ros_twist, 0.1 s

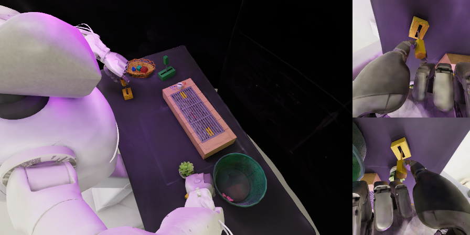R 339 -317 115, 9 -5 -99, -66 -75 -2, 19, tips -46 -81 197, -43 -108 195, -26 -77 97, -6 -79 92, 12 -86 83. L 286 313 114, 10 6 -99, 80 -60 4, 18, tips -45 83 193, -43 112 194, -27 81 94, -5 83 90, 13 89 80. Camera 208 -429 891, 24 47 -85, 89 -46 0

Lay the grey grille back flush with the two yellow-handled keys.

right_twist: {linear: {x: 0.000, y: 0.000, z: 0.000}, angular: {x: 0.00, y: 0.00, z: 0.00}}
right_gripper: {position: 0.047}
right_thumb: {thumb_x: -0.053, thumb_y: 0.101, thumb_z: 0.029}
right_index: {index_x: -0.041, index_y: -0.109, index_z: 0.030}
right_middle: {middle_x: 0.000, middle_y: 0.000, middle_z: 0.000}
right_ring: {ring_x: 0.000, ring_y: 0.000, ring_z: 0.000}
right_little: {little_x: 0.000, little_y: 0.000, little_z: 0.000}
left_twist: {linear: {x: 0.000, y: 0.000, z: 0.000}, angular: {x: 0.00, y: 0.00, z: 0.00}}
left_gripper: {position: 0.046}
left_thumb: {thumb_x: -0.045, thumb_y: -0.091, thumb_z: 0.025}
left_index: {index_x: -0.038, index_y: 0.098, index_z: 0.024}
left_middle: {middle_x: 0.000, middle_y: 0.000, middle_z: 0.000}
left_ring: {ring_x: 0.000, ring_y: 0.000, ring_z: 0.000}
left_little: {little_x: 0.000, little_y: 0.000, little_z: 0.000}
